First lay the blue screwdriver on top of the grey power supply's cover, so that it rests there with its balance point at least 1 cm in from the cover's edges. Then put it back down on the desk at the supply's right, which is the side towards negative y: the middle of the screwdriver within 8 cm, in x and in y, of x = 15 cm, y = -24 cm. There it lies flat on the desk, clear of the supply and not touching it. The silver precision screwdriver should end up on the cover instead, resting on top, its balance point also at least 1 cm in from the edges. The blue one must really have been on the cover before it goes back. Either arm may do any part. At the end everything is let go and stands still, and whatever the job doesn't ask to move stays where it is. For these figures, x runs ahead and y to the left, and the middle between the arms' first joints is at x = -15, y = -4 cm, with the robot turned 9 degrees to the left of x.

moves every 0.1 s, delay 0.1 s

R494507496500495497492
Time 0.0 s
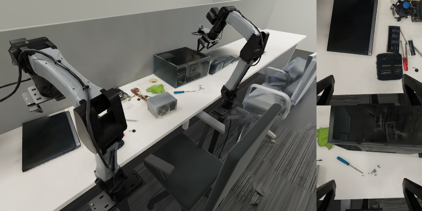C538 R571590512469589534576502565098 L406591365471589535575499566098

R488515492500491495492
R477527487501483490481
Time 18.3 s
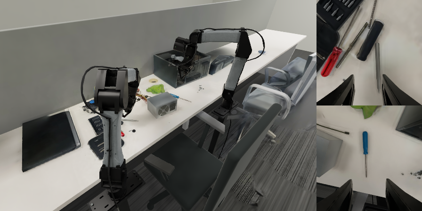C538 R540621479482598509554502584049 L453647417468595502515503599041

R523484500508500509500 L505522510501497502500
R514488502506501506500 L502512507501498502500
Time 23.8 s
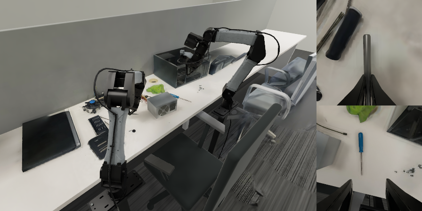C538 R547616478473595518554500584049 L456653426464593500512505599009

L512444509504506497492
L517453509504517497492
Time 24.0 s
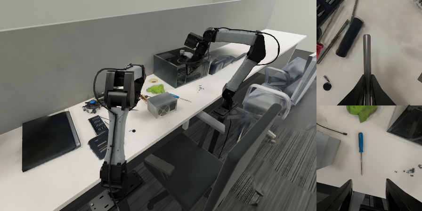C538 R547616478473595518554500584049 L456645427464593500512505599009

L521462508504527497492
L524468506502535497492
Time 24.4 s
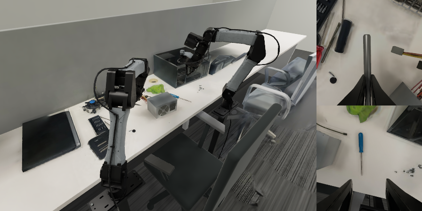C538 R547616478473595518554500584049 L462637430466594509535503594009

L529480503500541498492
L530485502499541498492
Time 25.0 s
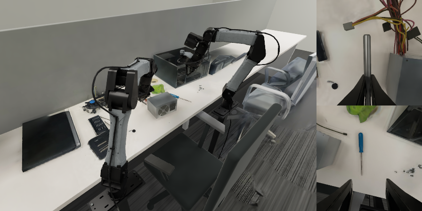C538 R547616478473595518554500584049 L475635433478594524580504560009

L534484512502542497492
L535484513502542497492
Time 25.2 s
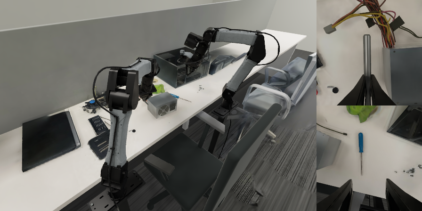C538 R547616478473595518554500584049 L479635435483595527590504544009

L536485515502542497492
L539486518502540497492
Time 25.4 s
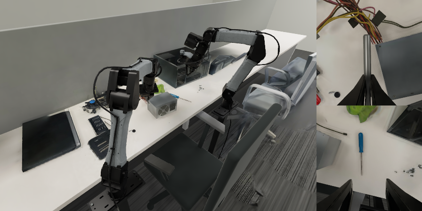C538 R547616478473595518554500584049 L483634436489595529596504526009

L540492519502538497492
L541498518501528497492
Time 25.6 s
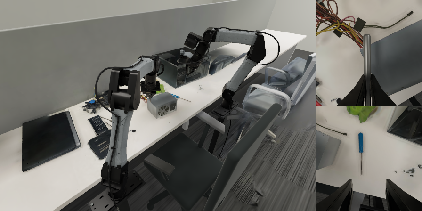C538 R547616478473595518554500584049 L488633439494595532600503508009

L541500517500518497492
L536503514501510497492
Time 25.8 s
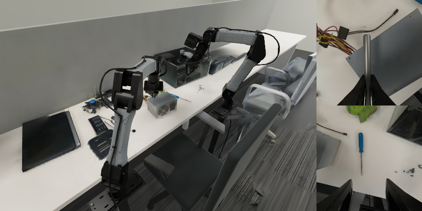C538 R547616478473595518554500584049 L493634442498595532600503496009

L530507512501506497492
L521508509501504497492
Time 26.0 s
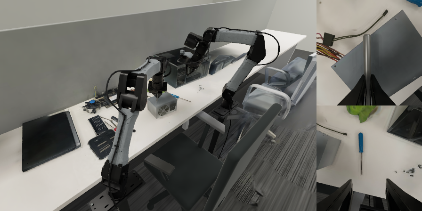C538 R547616478473595518554500584049 L499637444499595531600504491009

L515507509502502496492
L511503507503502496492
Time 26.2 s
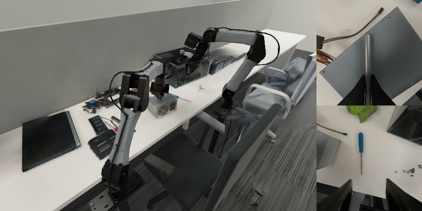C538 R547616478473595518554500584049 L501640445500595530599504490009

L508503503502501496492
L506503498500501497492
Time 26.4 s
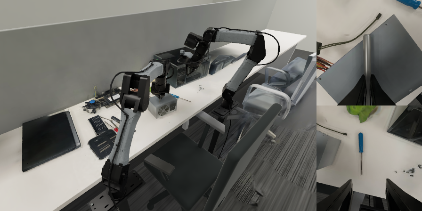C538 R547616478473595518554500584049 L502640447501594533599503490009

L505500496499502497492
L505499494498502498492
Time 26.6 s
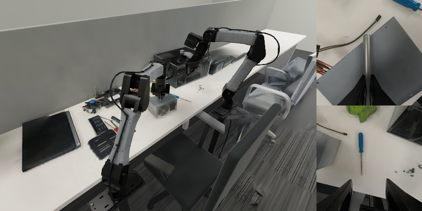C538 R547616478473595518554500584049 L502641447501594534599503490009

L505499494498502498492
L504499495498501498492
L504499495498501498492
L504499495498501498492
L505499495
L505498496
L504499497
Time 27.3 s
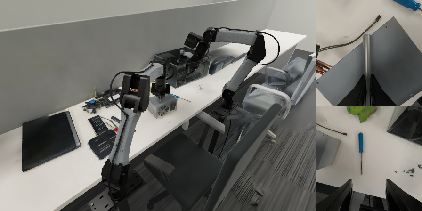C538 R547616478473595518554500584049 L502641447501594534599502490009

L504499497
L503499498
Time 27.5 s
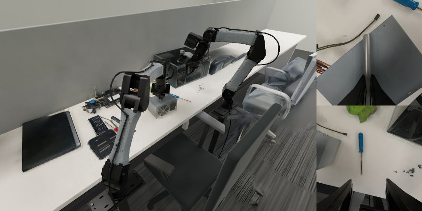C538 R547616478473595518554500584049 L503641447502594533599502489009

L502499499
hold
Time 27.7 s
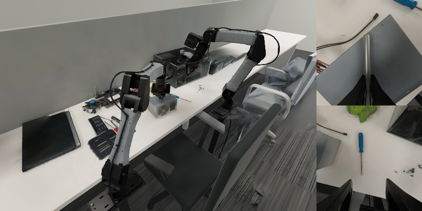C538 R547616478473595518554500584049 L503641446503594533599501489009

hold
hold
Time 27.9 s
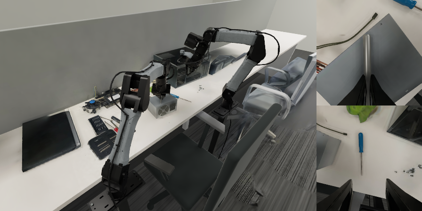C538 R547616478473595518554500584049 L503641446503595532599501489009

L500499501501500500514
L500498501501500500509
L500497501500500500531
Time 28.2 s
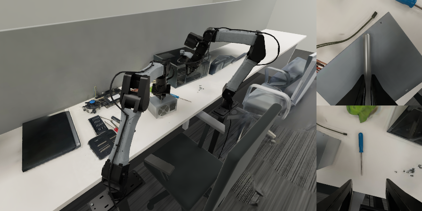C538 R547616478473595518554500584049 L504641446504595532599500488015

L497496503501500501523
L498490509502499501512
